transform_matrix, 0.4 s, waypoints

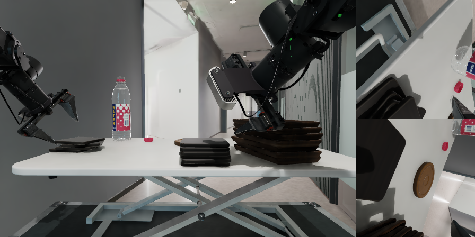R 441 -115 103, 69 46 -57, 47 31 82, 88. L 611 324 52, 57 -36 -74, 64 -37 67, 88. Camera -34 -10 107, 100 1 -4, 1 -100 0
right matrix: -0.550 0.474 0.688 0.441 0.835 0.308 0.455 -0.115 0.004 0.825 -0.565 0.103; gripper: 0.088
left matrix: 0.518 0.639 0.568 0.611 0.855 -0.369 -0.364 0.324 -0.023 0.675 -0.738 0.052; gripper: 0.088

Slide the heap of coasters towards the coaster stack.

right matrix: -0.550 0.474 0.688 0.441 0.835 0.310 0.454 -0.115 0.002 0.824 -0.566 0.103
left matrix: 0.521 0.632 0.574 0.612 0.854 -0.372 -0.365 0.316 -0.017 0.680 -0.733 0.041
